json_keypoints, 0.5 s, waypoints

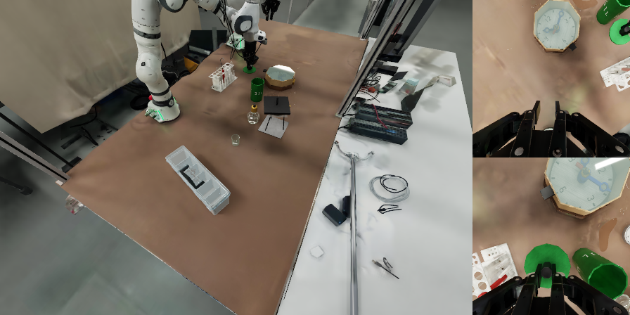R 327 -14 163, 1 0 -100, 94 -34 1, 21. L 306 315 339, 0 0 -100, -55 -83 0, 30. Camera 852 -1125 857, -29 49 -82, 88 48 -2
{"right": {"points": [326.4, -14.1, 282.7, 308.1, -6.7, 162.6, 346.5, -20.8, 162.8]}, "left": {"points": [305.6, 315.2, 459.0, 291.8, 293.9, 339.1, 319.4, 335.6, 338.9]}}

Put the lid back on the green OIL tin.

{"right": {"points": [372.1, -112.2, 328.8, 369.1, -95.2, 209.6, 387.3, -104.4, 209.6]}, "left": {"points": [305.7, 315.2, 459.0, 291.7, 293.7, 339.1, 319.5, 335.8, 339.0]}}
